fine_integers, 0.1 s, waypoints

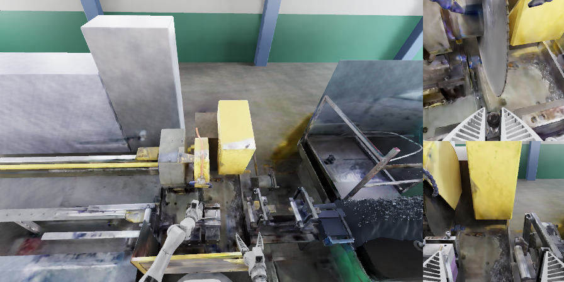R 334 -260 534, 92 0 -38, 0 -100 -1, 119. L 600 24 389, 74 -19 -64, -25 -97 0, 16. Camera -42 -15 1678, 70 -4 -71, -4 -100 2
33369,-25991,53376,-26068,79,-17429,11912,60024,2367,38855,27311,-3567,12780,1581

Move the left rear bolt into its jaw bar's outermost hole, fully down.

33369,-25991,53376,-26068,79,-17429,11912,60016,2167,39055,28706,798,13383,1040
